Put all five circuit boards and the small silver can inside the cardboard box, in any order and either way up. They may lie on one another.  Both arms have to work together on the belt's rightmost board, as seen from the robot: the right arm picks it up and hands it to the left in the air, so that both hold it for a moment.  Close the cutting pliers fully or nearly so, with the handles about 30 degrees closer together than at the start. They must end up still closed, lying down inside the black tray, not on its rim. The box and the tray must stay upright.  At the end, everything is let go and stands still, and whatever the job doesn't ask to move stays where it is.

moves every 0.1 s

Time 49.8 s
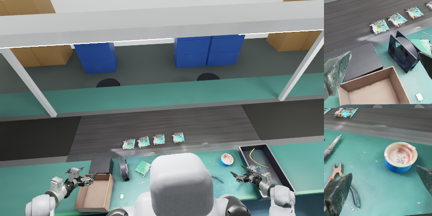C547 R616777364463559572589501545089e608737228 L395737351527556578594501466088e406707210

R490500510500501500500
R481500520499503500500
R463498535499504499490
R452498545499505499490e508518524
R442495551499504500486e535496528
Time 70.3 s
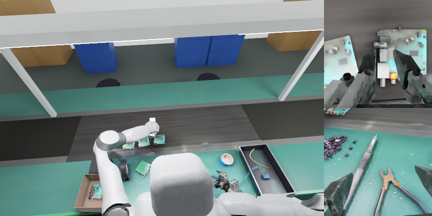C547 R576783360467558575592500540087e649667277 L481799447500591542600500500030e426686359

L499511495500500500514
L499515497
L499519500
L499519501
L500516502
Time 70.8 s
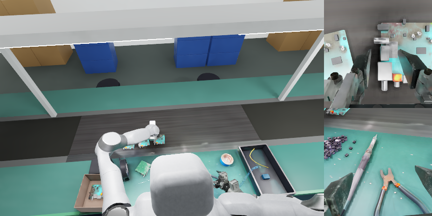C547 R576783360467558575592500540087e649667277 L480806446500591542600500500038e427689359

L500513503
L499513503
L499508502500499501462
L499503501500499501462
L500500501500500500472
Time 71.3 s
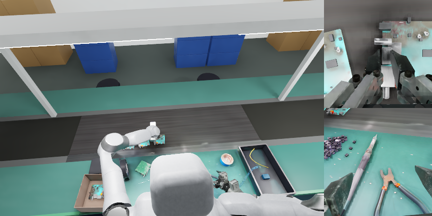C547 R576783360467558575592500540087e649667277 L481810447499591542600500501015e429692360

L500500501500500500487
L499500501500500500486
L499500500500500500486
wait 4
L500489500
L500477500
L500467502
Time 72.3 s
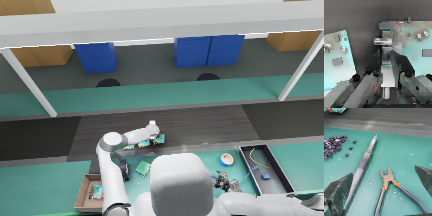C547 R576783360467558575592500540087e649667277 L480805446499591542600501501015e428689359

L502464502
L503477501
L502490501
hold
hold
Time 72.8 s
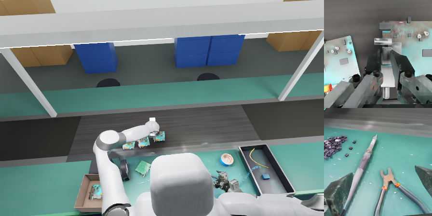C547 R576783360467558575592500540087e649667277 L480798447499591542600500501015e424684358

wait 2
L491489490502502499490
L481478480503504499490
L470466468504506499490
L468460459503508498490
L464460453502508498490
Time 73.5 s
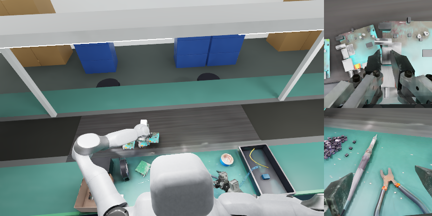C547 R576783360467558575592500540087e649667277 L468786436504588547600499494015e407675348

L464462453502507498490
L463467450501506499490
L461471450500505499490
L459476449499504500490
L457480449
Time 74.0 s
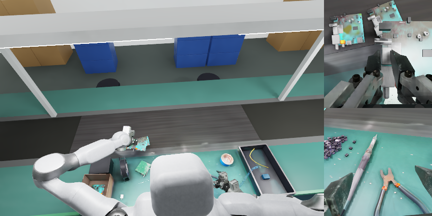C547 R576783360467558575592500540087e649667277 L445769409508588547599499485015e381668314

L457485449
L457490448499500499490e472517423
L456495448498498500490e479528421
L455497449498497500490
L455498449499496500490
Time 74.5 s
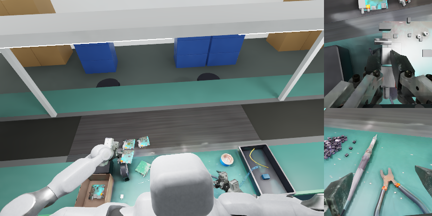C547 R576783360467558575592500540087e649667277 L425765387507589545599499487015e371676281

L447498442499495501490e523416438
L433500428498492500490e541389435
L416499415498489500490e556380429
L402498405498485501490e565388424
L397495400499484500490e569406425
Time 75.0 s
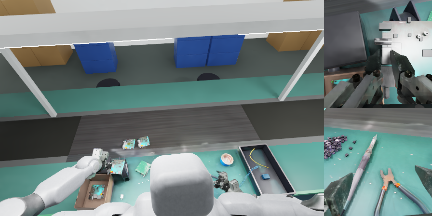C547 R576783360467558575592500540087e649667277 L412766369505590543599500488015e381646268

L406504402499486500490e558434440
L421514412499489500490e540462461
L452537441499494499490
L475553470
L491561486
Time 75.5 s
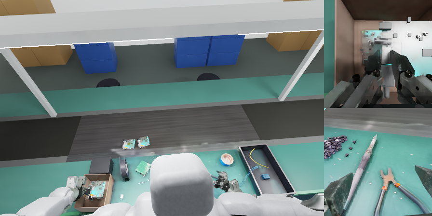C547 R576783360467558575592500540087e649667277 L383778338500590544600500499015e391634255

L494562491
L498550496e474535522
L498539496e482527518
L496527498
L498521499
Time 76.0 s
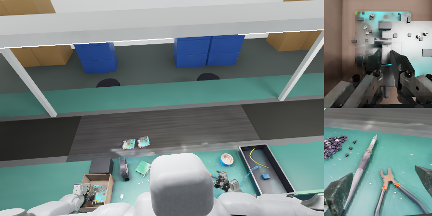C547 R576783360467558575592500540087e649667277 L383802336501590543600500500015e379651264

L497510499
L498504498
L497501498
L498501498
L498500498
